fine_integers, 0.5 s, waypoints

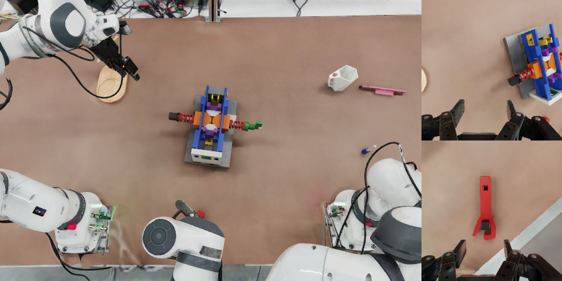R -106 136 149, -3 3 -100, -67 -74 0, 59. L 441 310 271, -13 -33 -94, -46 -82 35, 67. Camera -86 22 1039, 34 0 -94, -1 -100 0
-10613,13636,14949,-29168,11260,617,5908,44124,30969,27091,26940,-6954,-607,6705

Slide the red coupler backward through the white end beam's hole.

-9710,13600,13981,-29215,11453,188,5909,44356,30831,27043,26907,-7013,-502,6690
